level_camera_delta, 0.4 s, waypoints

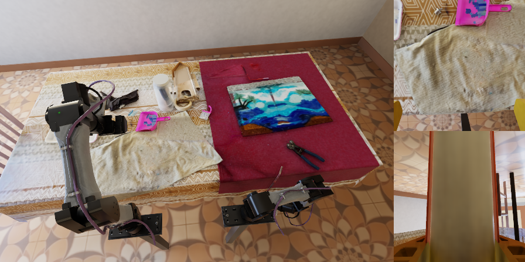R 342 1249 352, -72 57 39, -47 0 -88, 44. L -332 593 425, -2 88 47, 100 -2 8, 93. Camera 912, -2 82 57, 100 3 0

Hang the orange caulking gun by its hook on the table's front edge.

R502509503500500499456 L500500500
